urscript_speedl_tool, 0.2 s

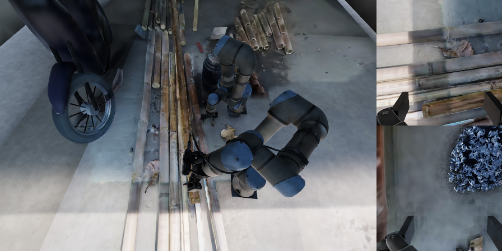R 186 1177 742, 0 100 0, 98 0 18, 87. L -6 665 154, -48 88 5, 8 -1 100, 88. Camera 1191, 0 86 51, 100 0 0

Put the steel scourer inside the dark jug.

speedl(in_tool([0.030, 0.019, -0.020, -0.03, 0.14, 0.16]), a=5) # right
rq_move(0) # right
speedl(in_tool([0.000, 0.000, 0.000, 0.00, 0.00, 0.00]), a=5) # left
rq_move(0) # left
